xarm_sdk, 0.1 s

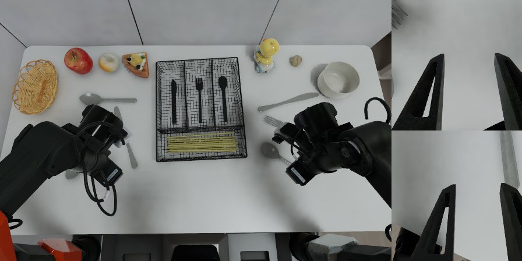R 220 -266 97, 0 0 -100, 63 -78 0, 26. L 225 213 97, 0 0 -100, -66 -75 0, 30. Camera 147 1 699, 27 -1 -96, -2 -100 1
right.set_servo_cartesian([220.1, -265.6, 97.3, 179.8, 0.1, 38.9])
right.set_gripper_position(241)
left.set_servo_cartesian([225.3, 213.2, 97.1, -180.0, 0.4, -41.2])
left.set_gripper_position(277)

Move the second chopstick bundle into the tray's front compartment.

finish()
